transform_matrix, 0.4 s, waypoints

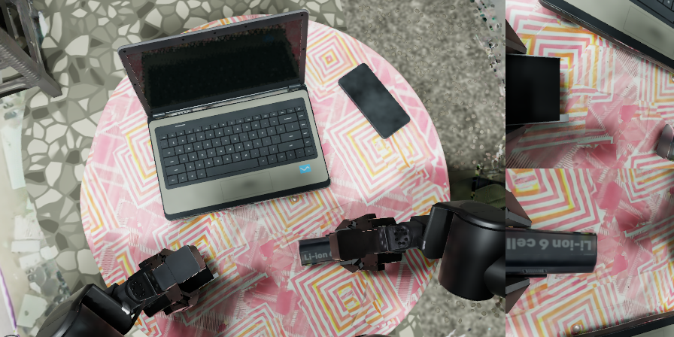R 205 -169 41, 4 42 -91, 100 -6 2, 54. L 211 145 41, 14 -39 -91, -94 -35 1, 72. Camera 182 17 1031, 20 -4 -98, -19 -98 0
right matrix: 0.052 0.998 0.042 0.205 0.904 -0.065 0.423 -0.169 0.424 0.016 -0.905 0.041; gripper: 0.054
left matrix: 0.319 -0.938 0.135 0.211 -0.853 -0.346 -0.390 0.145 0.413 0.009 -0.911 0.041; gripper: 0.072

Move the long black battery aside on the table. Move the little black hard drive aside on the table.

right matrix: -0.388 0.909 -0.149 0.203 0.828 0.415 0.377 -0.224 0.405 0.022 -0.914 0.042; gripper: 0.040
left matrix: 0.695 -0.651 0.306 0.263 -0.589 -0.759 -0.278 0.199 0.413 0.013 -0.911 0.051; gripper: 0.059
